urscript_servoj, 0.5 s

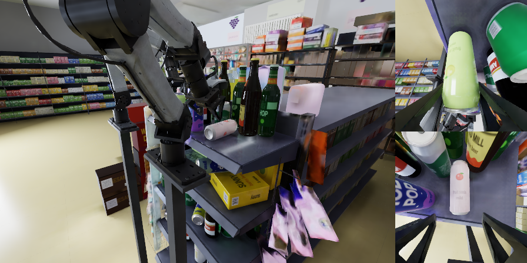R joints 30 49 33 -46 11 22, 196 -151 332, 49 7 -87, 11 -99 -2, 85. L joints -15 82 58 -62 32 -99, 216 81 355, -8 -53 -85, 99 -12 -1, 57. Camera -206 -600 482, 58 74 -34, 79 -61 0
servoj([0.5320, 0.8481, 0.5734, -0.8081, 0.1869, 0.3837]) # right
rq_move(36) # right
servoj([-0.2557, 1.4350, 1.0128, -1.0804, 0.5587, -1.7265]) # left
rq_move(107) # left

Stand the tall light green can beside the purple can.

servoj([0.5582, 0.8654, 0.5444, -0.7795, 0.2182, 0.4092]) # right
rq_move(37) # right
servoj([-0.2535, 1.4368, 0.9904, -1.0534, 0.6017, -1.7212]) # left
rq_move(215) # left
